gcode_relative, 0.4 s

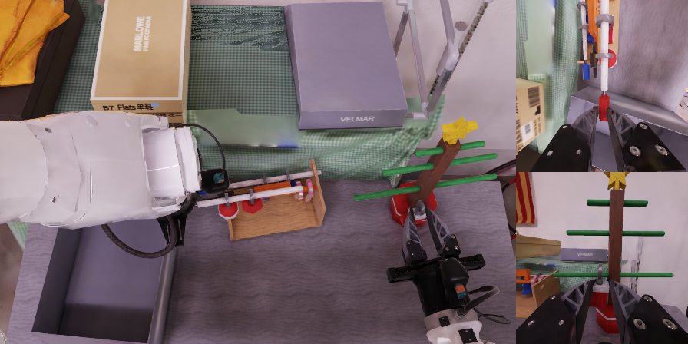R 370 -252 13, 98 17 0, 17 -98 1, 25. L 364 135 62, 21 4 -98, -96 -18 -21, 16. Camera 24 3 876, 44 0 -90, 1 -100 0

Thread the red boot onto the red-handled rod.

T1 G91 G1 X-8.0 Y47.5 Z8.9 A0.0 B0.0 C0.0 S0.0
T2 G91 G1 X0.0 Y0.0 Z0.0 A0.0 B0.0 C0.0 S0.0
